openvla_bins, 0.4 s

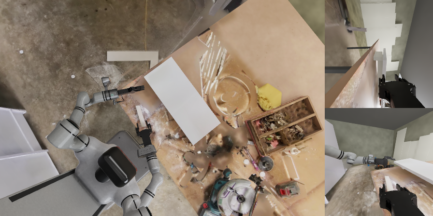R -114 96 1458, -28 -86 43, 95 -30 3, 48. L -118 -113 1444, 97 -22 10, 8 -10 -99, 44. Camera 1509, 0 -10 -100

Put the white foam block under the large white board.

129 130 132 128 128 128 192 128 128 128 128 128 128 174
